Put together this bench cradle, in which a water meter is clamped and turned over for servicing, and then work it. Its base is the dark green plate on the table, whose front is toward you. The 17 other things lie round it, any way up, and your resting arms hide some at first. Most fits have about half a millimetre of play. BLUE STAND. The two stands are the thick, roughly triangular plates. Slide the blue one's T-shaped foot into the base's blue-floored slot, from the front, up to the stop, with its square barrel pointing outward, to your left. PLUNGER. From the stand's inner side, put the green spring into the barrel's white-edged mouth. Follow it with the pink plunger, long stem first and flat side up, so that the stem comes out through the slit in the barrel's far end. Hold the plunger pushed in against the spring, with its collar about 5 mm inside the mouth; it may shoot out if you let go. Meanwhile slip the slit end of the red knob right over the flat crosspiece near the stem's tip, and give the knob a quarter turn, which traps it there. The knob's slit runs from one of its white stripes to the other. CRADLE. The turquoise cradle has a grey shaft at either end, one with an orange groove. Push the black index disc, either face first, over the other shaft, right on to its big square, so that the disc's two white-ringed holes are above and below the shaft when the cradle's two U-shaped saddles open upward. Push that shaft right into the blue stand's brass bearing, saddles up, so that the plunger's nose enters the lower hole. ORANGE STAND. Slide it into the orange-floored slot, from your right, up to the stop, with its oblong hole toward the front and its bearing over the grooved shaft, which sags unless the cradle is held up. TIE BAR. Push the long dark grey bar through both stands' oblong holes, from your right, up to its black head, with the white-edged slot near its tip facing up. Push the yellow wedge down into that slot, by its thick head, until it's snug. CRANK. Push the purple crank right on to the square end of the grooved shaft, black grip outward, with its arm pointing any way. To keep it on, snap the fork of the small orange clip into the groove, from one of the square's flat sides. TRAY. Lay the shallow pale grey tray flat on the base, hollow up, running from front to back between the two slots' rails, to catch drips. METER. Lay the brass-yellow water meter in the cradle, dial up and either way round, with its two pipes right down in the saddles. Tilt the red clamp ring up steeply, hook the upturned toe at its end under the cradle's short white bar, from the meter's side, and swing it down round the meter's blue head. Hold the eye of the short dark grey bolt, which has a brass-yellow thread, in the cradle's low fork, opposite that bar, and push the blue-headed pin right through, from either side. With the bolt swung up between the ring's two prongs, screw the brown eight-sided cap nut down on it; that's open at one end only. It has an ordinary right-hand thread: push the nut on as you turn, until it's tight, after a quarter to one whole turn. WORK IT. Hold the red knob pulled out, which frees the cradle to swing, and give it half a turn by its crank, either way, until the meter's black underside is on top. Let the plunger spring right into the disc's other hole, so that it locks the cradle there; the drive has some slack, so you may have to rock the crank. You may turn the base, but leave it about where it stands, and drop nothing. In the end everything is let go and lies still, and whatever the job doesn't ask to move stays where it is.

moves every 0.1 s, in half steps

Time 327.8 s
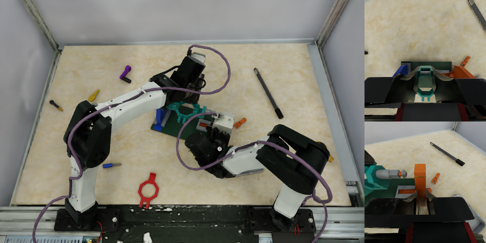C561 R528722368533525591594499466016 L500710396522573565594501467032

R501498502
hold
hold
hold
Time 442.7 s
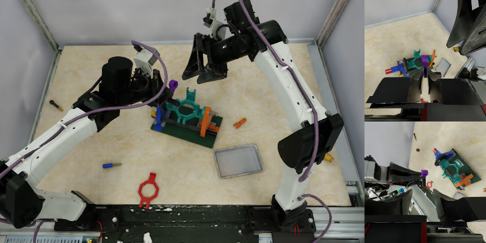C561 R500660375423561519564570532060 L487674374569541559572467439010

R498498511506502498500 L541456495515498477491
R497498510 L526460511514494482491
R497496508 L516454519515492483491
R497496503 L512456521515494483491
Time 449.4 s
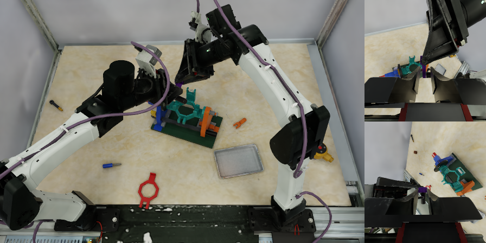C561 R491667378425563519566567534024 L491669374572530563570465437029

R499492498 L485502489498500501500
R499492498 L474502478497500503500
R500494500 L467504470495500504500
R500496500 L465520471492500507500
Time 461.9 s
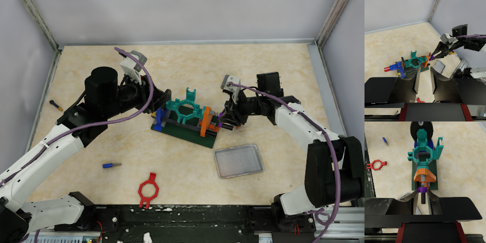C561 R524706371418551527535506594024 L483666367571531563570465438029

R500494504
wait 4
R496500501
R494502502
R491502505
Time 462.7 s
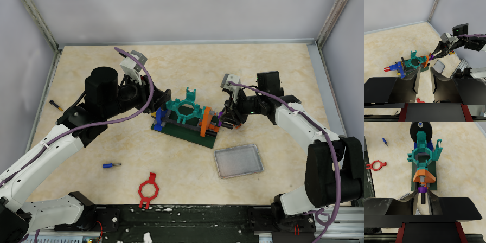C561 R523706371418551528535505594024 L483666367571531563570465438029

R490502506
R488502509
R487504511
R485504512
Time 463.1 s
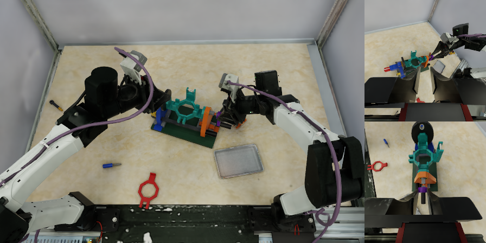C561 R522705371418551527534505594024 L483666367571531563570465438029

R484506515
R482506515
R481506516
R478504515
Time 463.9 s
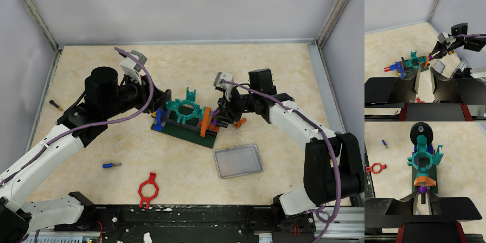C561 R519705372419552528535506593024 L483666367571531563570465438029

R477504513
R481504512
R487504510
R489504511
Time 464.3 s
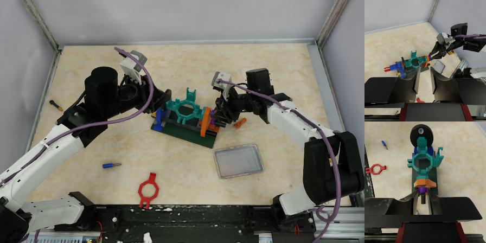C561 R517705372419552528536505593024 L483666367571531563570465438029

R488504509
R488504509
R490504508
R496502506
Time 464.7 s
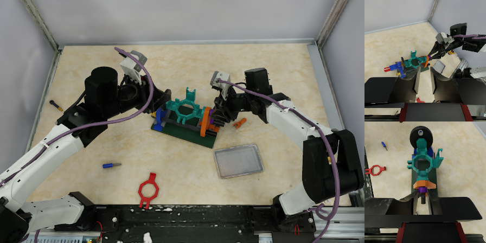C561 R516705373419551528535505593024 L483666367571531563570465438029

R499504503
R500500500
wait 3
R500500500500500500516
R500500500500500500516
R500500500500500500515
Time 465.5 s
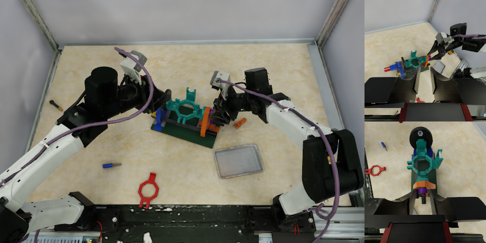C561 R516705374419551528535505593038 L483666367571531563570465438029

hold
hold
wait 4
R525492475493496498500
R551482455489492498500
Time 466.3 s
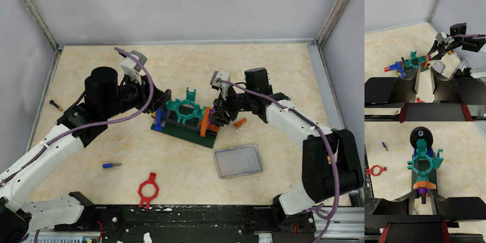C561 R517706373418551527535506594039 L483666367571531563570465438029

R574464448478504498500
R587448449469514497500
R579452465442540495500
R569472478414560493500
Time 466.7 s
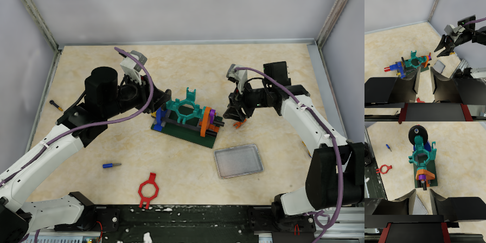C561 R528696371421554528544518588039 L483666367571531563570465438029

R560502490395576489506
R561528496385586485506
R562546495383590481515
R562546495386594478512
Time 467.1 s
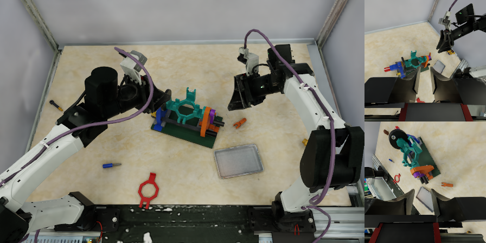C561 R534696375433569526570550551051 L483666367571531563570465438029

R563544497393596473519
R561544498396598469512
R562548495399600466519
R564552494400602464512
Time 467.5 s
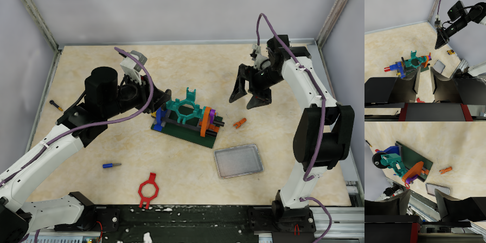C561 R540701379449585517585552493073 L483666367571531563570465438029

R564556494405602460517
R567558496408602456509
R564564499418596455506
R562570504429588455500
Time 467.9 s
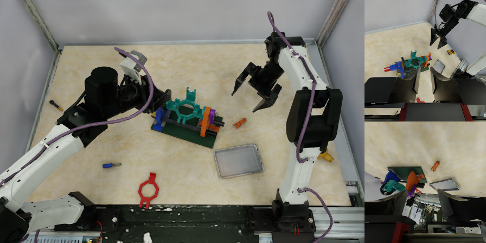C561 R546709385467594502575528440086 L483666367571531563570465438029

R553570492442564462500
R541568480454542471500
R533546470466522479500
R527526470476512483500
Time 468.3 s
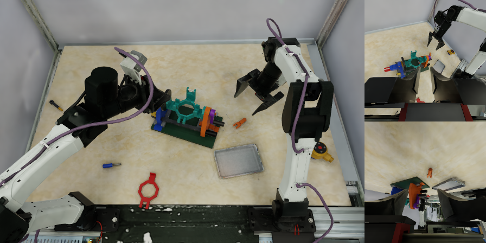C561 R549718387475596492563510423086 L483666367571531563570465438029

R525512471482506486500
R523506472484504487500
R523506470485502489500
R523506470485502489500
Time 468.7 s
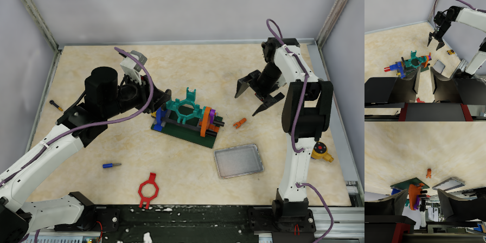C561 R550718386476597491561507421086 L483666367571531563570465438029

R520506473486502491500
R515504479489500494500
R509504486492500497500
R503504492
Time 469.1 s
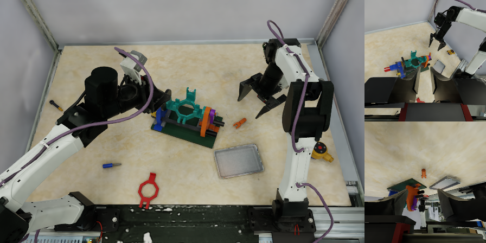C561 R552719383480597486561501421086 L483666367571531563570465438029

hold
hold
hold
hold
R495530508505500502460
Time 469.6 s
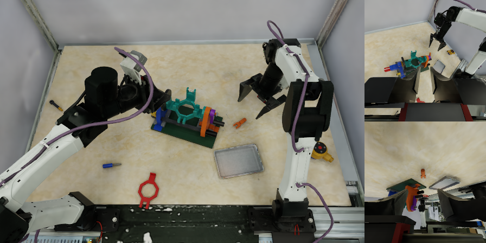C561 R552719383480597485561500421081 L483666367571531563570465438029

R491554514509500501460
R490572519511500502469
R489572515509500501491
R489562515509500501493
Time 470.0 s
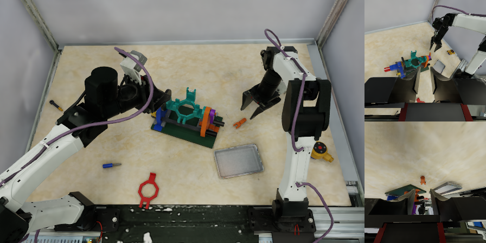C561 R552727383480597486561501421041 L483666367571531563570465438029

R488550509507500502495
R487542505507500502500
R487528505
R486524503504500500500
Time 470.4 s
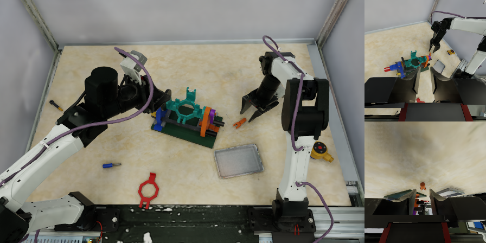C561 R552732383480597487561501421039 L483666367571531563570465438029

R487520499503500501500
R484524493500500500500
R485526489498498501500
R486524491498498501500
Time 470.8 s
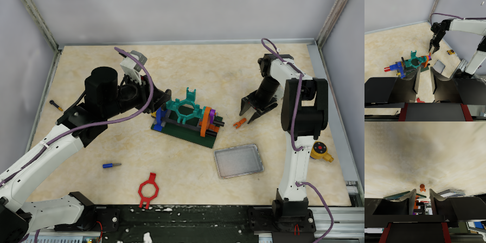C561 R551734382480597486561501421039 L483666367571531563570465438029

R486522492
R488516496
R489512498
R489510500
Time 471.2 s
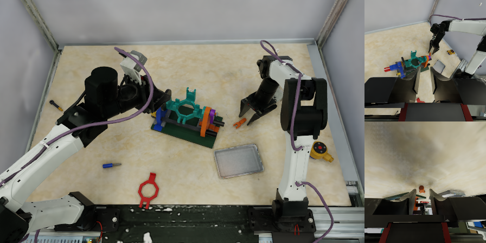C561 R551735381480597485561500421039 L483666367571531563570465438029

R489510500
R489510500
R491508499
R494504500
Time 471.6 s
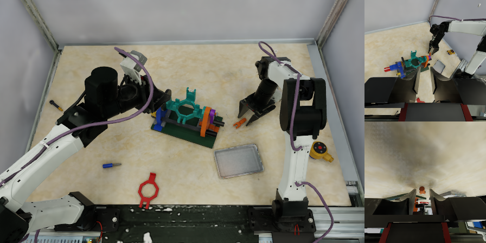C561 R550737381481597485562500421039 L483666367571531563570465438029

hold
hold
hold
hold
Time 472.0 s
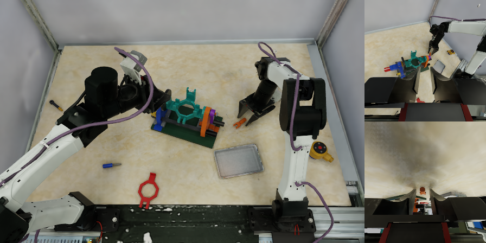C561 R550737381481597486561501421039 L483666367571531563570465438029

hold
R500498500498500501462
R500498500498500501462
R500498500498500501476
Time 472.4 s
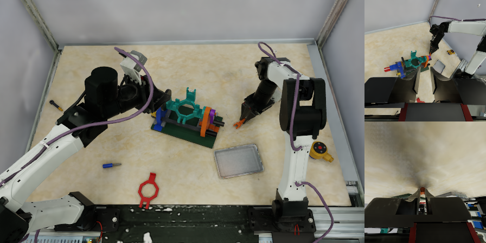C561 R550737381481597486561501421013 L483666367571531563570465438029

R500498500498500501489
R500498500498500501488
R500498500498500501488
hold
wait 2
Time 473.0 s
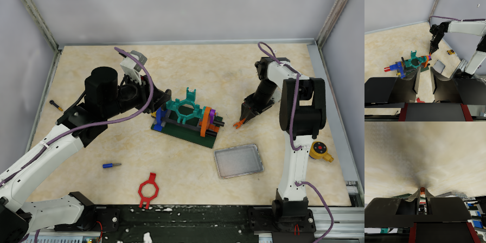C561 R550737381481597485561500421013 L483666367571531563570465438029

hold
hold
R492464501510488509490
R484428502520476518490
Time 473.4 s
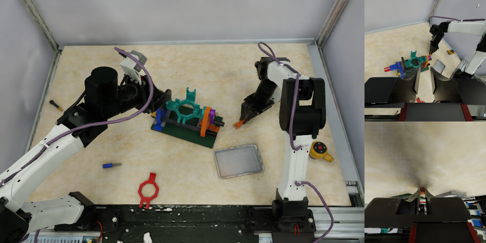C561 R549737381479597484562500422013 L483666367571531563570465438029

R465388509549452532490
R450350521579432544490
R440332523602420548490
R434342519610414545490
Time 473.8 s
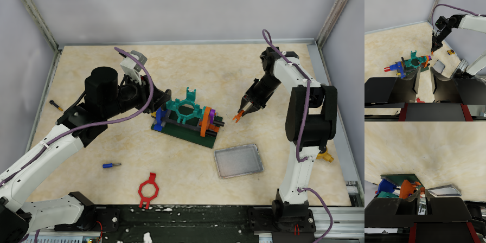C561 R544718381464593504577532445013 L483666367571531563570465438029

R432370513610414539490
R433392511610414535490
R435402510613414531490
R438398511619416529490
